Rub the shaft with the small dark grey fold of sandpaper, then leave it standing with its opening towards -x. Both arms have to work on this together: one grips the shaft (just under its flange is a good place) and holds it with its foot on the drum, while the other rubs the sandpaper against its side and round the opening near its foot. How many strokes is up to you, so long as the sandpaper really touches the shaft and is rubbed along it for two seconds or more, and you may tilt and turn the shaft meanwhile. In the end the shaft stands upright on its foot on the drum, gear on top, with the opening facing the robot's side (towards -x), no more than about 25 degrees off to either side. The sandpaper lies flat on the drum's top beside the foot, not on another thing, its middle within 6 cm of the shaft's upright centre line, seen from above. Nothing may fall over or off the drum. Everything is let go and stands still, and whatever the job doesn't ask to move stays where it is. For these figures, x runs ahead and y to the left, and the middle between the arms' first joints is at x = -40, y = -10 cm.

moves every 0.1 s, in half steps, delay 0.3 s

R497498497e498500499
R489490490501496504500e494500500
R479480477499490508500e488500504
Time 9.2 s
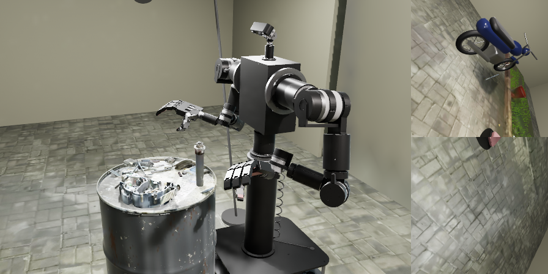C520 R453689801413535465464502593117e550696841 L536689579413537467479532592122e638695605

R470472466500484511500e482502504
R461462454501480515500e475502504
R455454443502478518500e470502502
R453448432501474520500e464502500
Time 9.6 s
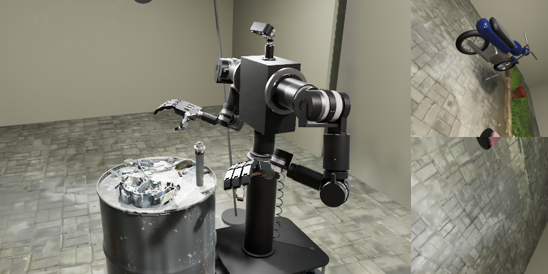C520 R449685796414530459457500590117e548697841 L536689579413537467479532592122e638695605

R455442420501468522500e460500505
R458438410504464523500e456500505
R463436403504462523500e452498504
R470438397504460523500e447498504
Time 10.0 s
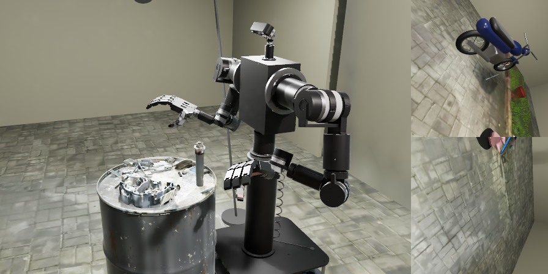C520 R439673780421518441439492579117e540697842 L536689579413537467479532592122e638695605

R480440392507458522500e445496505
R490446388511454521500e442492507
R499452387512452519500e442490507
R508462390515452518500e440488506
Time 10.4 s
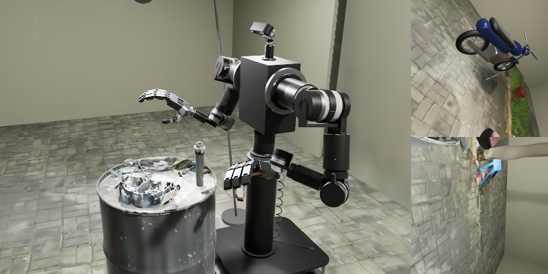C520 R433660757441508419420477556117e530696843 L536689579413537467479532592122e638695605

R519474396516452514500e438486507
R524488405519452511500e438482507
R530498413522452510500e440480508
R533510427526456510500e440478508
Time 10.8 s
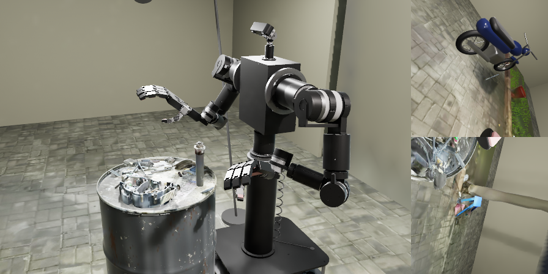C520 R436652732474512404409463519117e517694844 L536689579413537467479532592122e638695605

R535524440530458507500e442476508
R534534455529460502500e443474509
R530540471532462499500e446472508
R529544485534464495500e446472508
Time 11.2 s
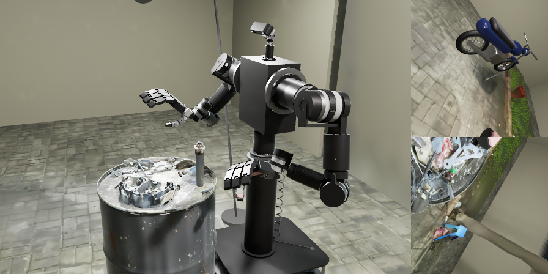C520 R444655715508531405412458479117e504689846 L536689579413537467479532592122e638695605

R519552501536472500500e439464516
R516554514536474496500e448466513
R510552525536478494500e456470509
R506550536536480494500e459470508
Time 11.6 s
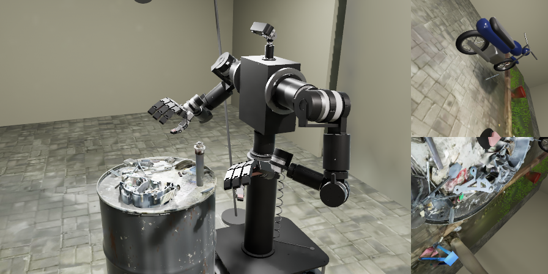C520 R451666711533553422421470446117e493684848 L536689579413537467479532592122e638695605

R501544545534484493500e462470510
R499540551532488493500e467472509
R496534552530490494500e471474509
R494530551528492493500e474474507
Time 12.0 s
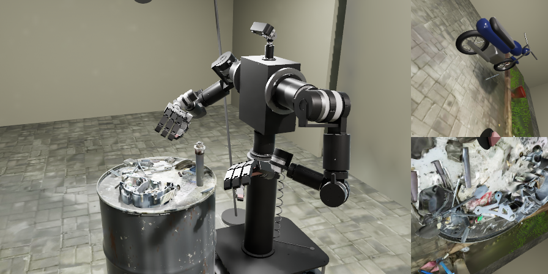C520 R454677718548569445430492429117e484677850 L536689579413537467479532592122e638695605

R492524550525494494500e476476506
R493518549523496496500e481480506
R493514542518498496500e485484505
R494510534516500497500e488486504
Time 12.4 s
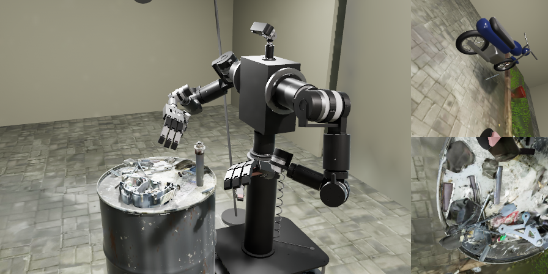C520 R453685729555576465435512425117e479672851 L536689579413537467479532592122e638695605

R495506524511500498500e490490503
R498502512e495494502
R499502504e499498502
hold
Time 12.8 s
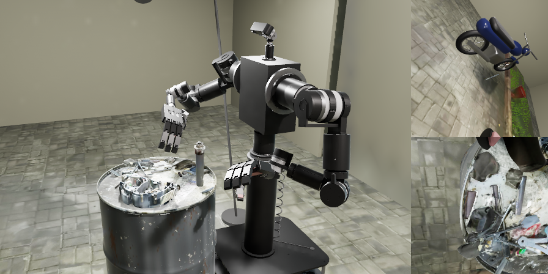C520 R452687737557578475436523426117e476669852 L536689579413537467479532592122e638695605

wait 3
L479508518509510505492
L459516536516520510492
L447518553520526514496
L435518566525532518494
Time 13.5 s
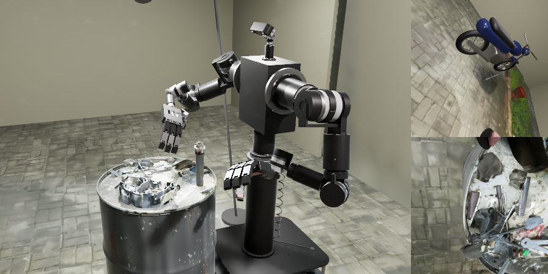C520 R452687737557578475436523426117e476668853 L534690581411536471481529594113e638695605

L433512578528536521495
L434508587528536521494
L442502588527534519495
L449496588525534518495e493502506
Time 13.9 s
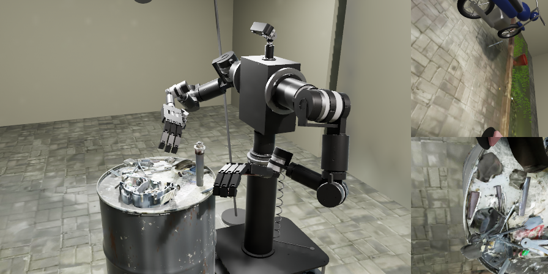C520 R452687737557578475436523426117e476668853 L520694595403526500502509600103e635696603

L458490587525532518496e498502510
L465488585524530515494
L467480590525532518496
L470476593527532519495
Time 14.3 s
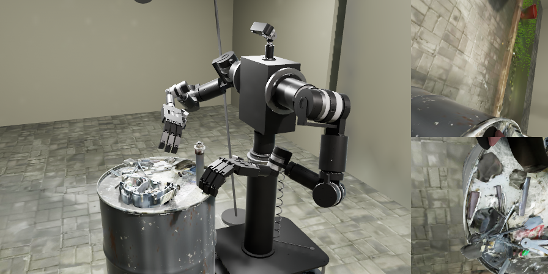C520 R452687737557578475436523426117e476668853 L509693614405509529528491596093e632696602

L477472592524532517496e498502512
L485466588524532517495e504502518
L492472574520526514500
L496472564517522513500
